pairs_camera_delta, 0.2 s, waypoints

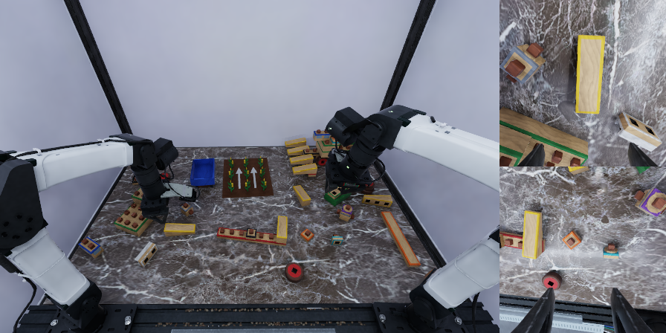R 235 64 628, -11 61 79, 99 10 7, 43. L -264 139 698, 2 75 66, 17 65 -74, 66. Camera 660, -1 -76 -65

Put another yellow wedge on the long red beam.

R: position x=+66 y=+7 z=-3 rotation rx=+7.9 ry=-6.6 rz=-10.7 grip=+1 | L: position x=+0 y=+24 z=+15 rotation rx=-1.0 ry=+2.8 rz=+3.6 grip=-1
